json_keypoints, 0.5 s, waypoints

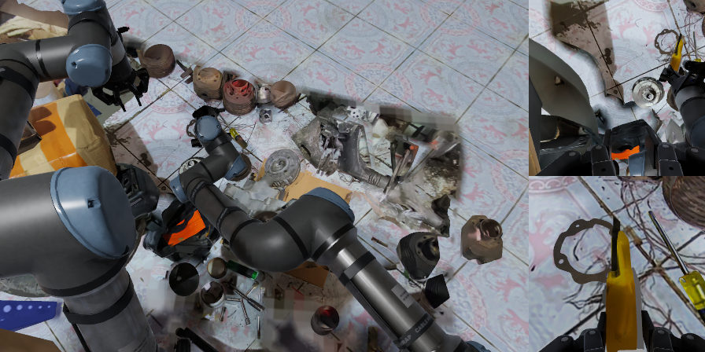R 835 212 29, 41 11 -91, 27 -96 1, 38. L 692 358 427, -1 -1 -100, 48 -88 0, 38. Camera 74 -32 1254, 46 3 -89, 7 -100 0
{"right": {"points": [786.5, 198.5, 137.5, 827.2, 239.5, 28.5, 843.0, 183.8, 28.8]}, "left": {"points": [693.4, 359.5, 546.5, 705.8, 332.8, 426.6, 677.6, 383.7, 426.5]}}

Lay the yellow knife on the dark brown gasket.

{"right": {"points": [786.8, 198.2, 129.8, 825.1, 247.1, 20.7, 845.7, 176.2, 21.1]}, "left": {"points": [693.6, 359.3, 546.4, 705.7, 332.9, 426.5, 677.7, 383.5, 426.4]}}
